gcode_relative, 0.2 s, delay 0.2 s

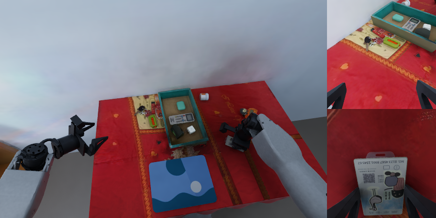R 417 -335 13, 1 1 -100, 83 -56 0, 55. L 478 278 188, 55 -67 -50, -77 -63 1, 89. Base. Head -8 56. Camera 171 53 775, 54 -7 -84, -13 -99 -1

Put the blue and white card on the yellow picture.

T1 G91 G1 X-5.1 Y2.9 Z6.0 A0.5 B1.1 C-0.6 S47.3
